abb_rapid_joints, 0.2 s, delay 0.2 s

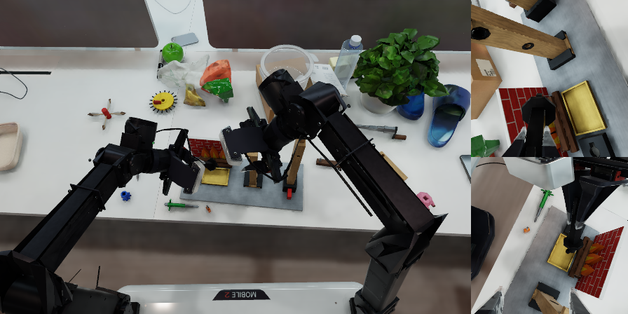R joints 34 107 118 -79 -29 -72, 300 -10 271, -1 60 -80, 94 29 20, 45. L joints -15 88 68 -38 36 104, 337 102 176, 25 -68 -68, -68 38 -63, 12. Camera -20 -14 863, 48 3 -88, -2 -100 -4
T_ROB_R: MoveAbsJ [33.5,106.7,117.8,-79.1,-29.5,-72.4], vmax, fine, tool0;
T_ROB_R: g_MoveTo 44.7;
T_ROB_L: MoveAbsJ [-15.5,87.7,68.4,-37.6,36.4,103.6], vmax, fine, tool0;
T_ROB_L: g_MoveTo 11.9;

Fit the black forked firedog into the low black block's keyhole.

T_ROB_R: g_MoveTo 45.8;
T_ROB_L: MoveAbsJ [-16.8,96.7,80.0,-50.7,25.7,94.2], vmax, fine, tool0;
T_ROB_L: g_MoveTo 0.0;
